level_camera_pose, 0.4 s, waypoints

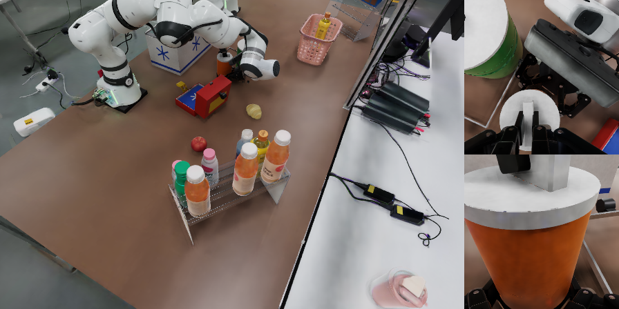R 1 863 1157, -67 54 51, 61 1 79, 78. L 2 730 1158, 24 97 1, 2 0 -100, 13. Camera 877, 4 81 59, 100 -5 0
R500716539433554551561501579078 L501683539524597501502500400013

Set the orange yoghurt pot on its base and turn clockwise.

R500716539433554551561501579038 L500685540525597501502501400000
